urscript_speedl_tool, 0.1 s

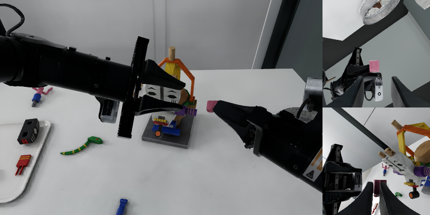R 100 236 271, -67 1 74, 45 80 40, 6. L 20 221 290, 94 33 5, 15 -55 82, 31. Camera 470, -1 65 76, 100 1 0

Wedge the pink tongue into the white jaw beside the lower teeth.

speedl(in_tool([0.000, 0.000, 0.000, 0.00, 0.00, 0.00]), a=5) # right
rq_move(255) # right
speedl(in_tool([0.000, 0.000, 0.000, 0.00, 0.00, 0.00]), a=5) # left
rq_move(177) # left
